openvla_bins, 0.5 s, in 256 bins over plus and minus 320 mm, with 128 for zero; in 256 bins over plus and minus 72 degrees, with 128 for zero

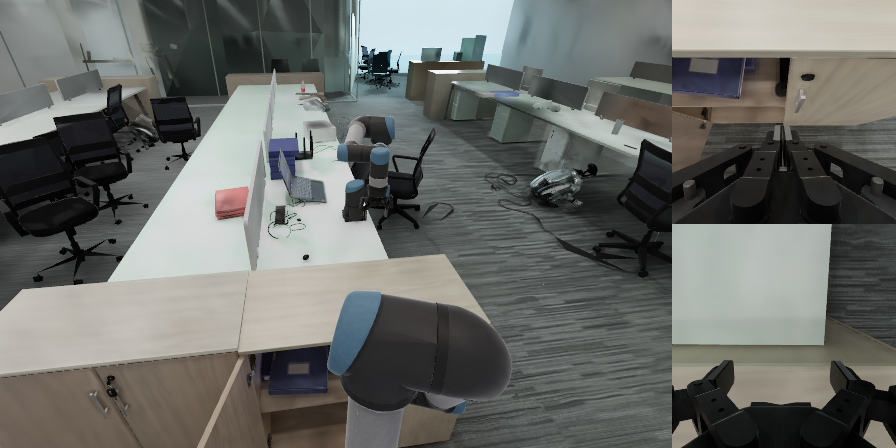R 175 -36 1476, 0 85 53, 99 -7 11, 85. L 117 424 1048, -6 55 83, 99 -7 12, 1. Camera 1342, 0 -85 -53

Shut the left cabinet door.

128 128 128 128 128 128 255 77 132 108 128 128 128 0
